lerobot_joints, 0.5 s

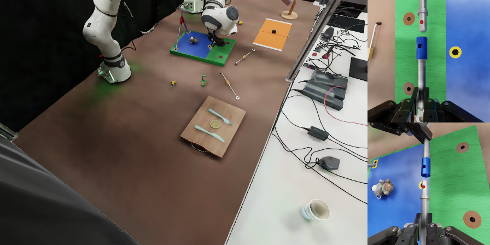R joints 23 33 13 -100 32 122 -78, 446 -61 117, -40 41 -82, 91 13 -39, 11. L joints -2 19 -44 -130 48 155 0, 419 105 120, 29 -14 -95, -95 -13 -28, 11. Camera 880 -1118 845, -31 47 -83, 85 52 -2
{"right_j1.pos": 23.1, "right_j2.pos": 33.0, "right_j3.pos": 13.4, "right_j4.pos": -100.4, "right_j5.pos": 32.2, "right_j6.pos": 122.2, "right_j7.pos": -78.4, "right_grip.pos": 13, "left_j1.pos": -1.7, "left_j2.pos": 18.6, "left_j3.pos": -44.0, "left_j4.pos": -130.3, "left_j5.pos": 48.3, "left_j6.pos": 154.8, "left_j7.pos": 0.0, "left_grip.pos": 13}

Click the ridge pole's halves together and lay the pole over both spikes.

{"right_j1.pos": 24.2, "right_j2.pos": 33.9, "right_j3.pos": 13.7, "right_j4.pos": -98.9, "right_j5.pos": 32.0, "right_j6.pos": 122.8, "right_j7.pos": -76.7, "right_grip.pos": 0, "left_j1.pos": -1.7, "left_j2.pos": 18.6, "left_j3.pos": -44.0, "left_j4.pos": -130.3, "left_j5.pos": 48.3, "left_j6.pos": 154.8, "left_j7.pos": 0.0, "left_grip.pos": 0}
